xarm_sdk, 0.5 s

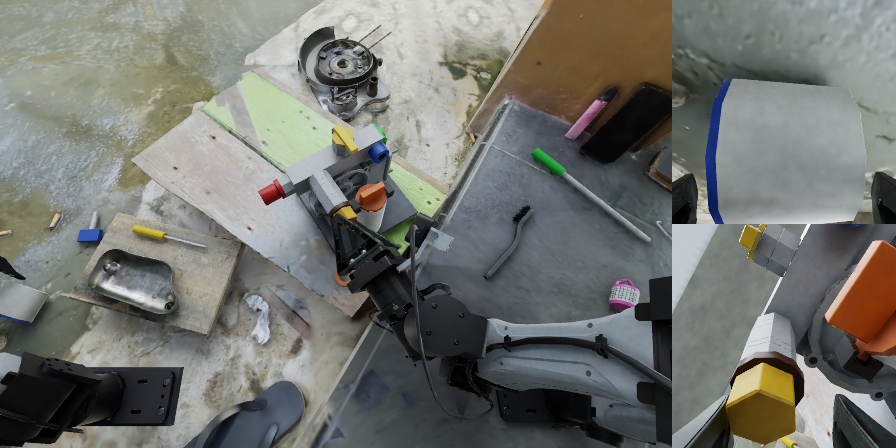R 227 -19 279, 85 52 -1, 26 -43 -86, 51. L 162 652 73, -15 -18 -97, 95 -30 -9, 85. Camera 54 0 692, 39 0 -92, 0 -100 0
right.set_servo_cartesian([226.8, -19.1, 278.8, -90.4, -30.1, -58.4])
right.set_gripper_position(437)
left.set_servo_cartesian([161.9, 652.3, 73.2, -174.8, 12.2, 73.5])
left.set_gripper_position(739)

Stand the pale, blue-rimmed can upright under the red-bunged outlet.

right.set_servo_cartesian([226.3, -18.3, 278.3, -90.5, -30.0, -58.1])
left.set_servo_cartesian([159.5, 645.4, 65.1, -175.0, 12.8, 73.3])
left.set_gripper_position(736)
